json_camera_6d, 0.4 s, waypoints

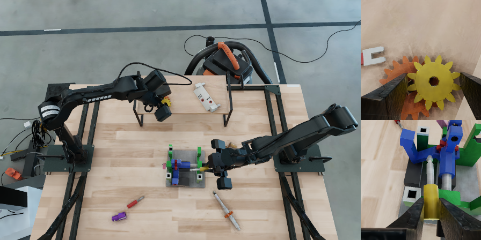R 104 190 914, -69 35 63, -8 -90 42, 15. L -68 -73 1001, 46 14 88, 43 83 -35, 53. Camera 1042, -2 -43 -90
{"right": {"position": [0.104, 0.190, 0.914], "rotation": [-0.717, -0.243, -0.654, -0.078, -0.903, 0.422], "gripper": 0.015}, "left": {"position": [-0.068, -0.073, 1.001], "rotation": [0.779, -0.541, -0.317, 0.431, 0.830, -0.355], "gripper": 0.053}}

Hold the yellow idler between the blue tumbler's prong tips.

{"right": {"position": [0.072, 0.167, 0.924], "rotation": [-0.714, -0.311, -0.627, 0.026, -0.907, 0.420], "gripper": 0.000}, "left": {"position": [-0.069, -0.076, 0.996], "rotation": [0.780, -0.540, -0.316, 0.431, 0.830, -0.355], "gripper": 0.041}}
